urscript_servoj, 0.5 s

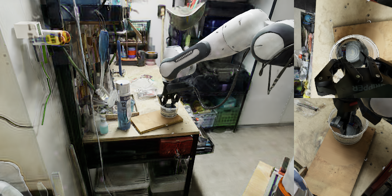R joints -2 18 -6 -107 4 126 14, 622 -83 58, 0 0 -100, 41 91 0, 46. Camera 85 634 561, 63 -64 -44, -71 -71 1
servoj([-0.0380, 0.3147, -0.1072, -1.8662, 0.0624, 2.1944, 0.2388])
rq_move(124)

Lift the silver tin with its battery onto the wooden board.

servoj([-0.0380, 0.3119, -0.1079, -1.8690, 0.0624, 2.1944, 0.2388])
rq_move(75)
